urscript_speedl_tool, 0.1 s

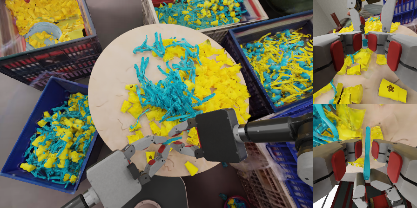R 121 613 32, -49 87 -1, 17 8 -98, 27. L 82 560 19, 80 25 55, 45 36 -82, 16. Camera 668, 8 96 28, 100 -9 0

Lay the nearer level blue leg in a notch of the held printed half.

speedl(in_tool([0.005, 0.002, 0.002, 0.00, 0.00, 0.00]), a=5) # right
rq_move(217) # right
speedl(in_tool([0.000, 0.000, 0.000, 0.00, 0.00, 0.00]), a=5) # left
rq_move(217) # left
